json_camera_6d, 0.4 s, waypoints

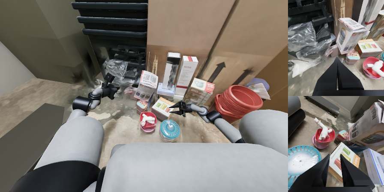R 190 98 656, -87 16 47, 2 -93 36, 29. L -170 -52 613, 50 -27 82, 79 52 -31, 0. Base. Camera 736, 1 -70 -72
{"right": {"position": [0.190, 0.098, 0.656], "rotation": [-0.492, -0.324, -0.808, 0.024, -0.933, 0.360], "gripper": 0.029}, "left": {"position": [-0.170, -0.052, 0.613], "rotation": [0.344, -0.807, -0.481, 0.793, 0.523, -0.311], "gripper": 0.000}, "base": [0.000, 0.000, 0.000]}

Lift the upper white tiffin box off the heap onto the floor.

{"right": {"position": [0.190, 0.098, 0.656], "rotation": [-0.493, -0.324, -0.808, 0.024, -0.933, 0.359], "gripper": 0.030}, "left": {"position": [-0.170, -0.053, 0.613], "rotation": [0.344, -0.807, -0.481, 0.794, 0.523, -0.310], "gripper": 0.000}, "base": [0.003, 0.013, -0.040]}
